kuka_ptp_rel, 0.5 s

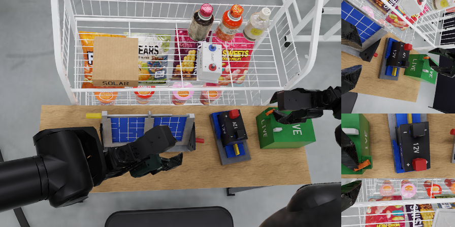R joints -17 -57 44 -113 19 38 59, 430 -258 24, 23 20 -95, 97 0 24, 31. L joints 108 109 61 -133 54 15 4, 295 68 78, 27 -70 -67, -93 -36 1, 32. Camera 133 204 854, 31 -15 -94, -5 -99 14

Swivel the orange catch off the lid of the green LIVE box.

R: PTP_REL {A1 -2.65, A2 2.36, A3 0.88, A4 3.34, A5 0.98, A6 -1.04, A7 1.44}
R: GRIP(30.3)
L: GRIP(32.3)
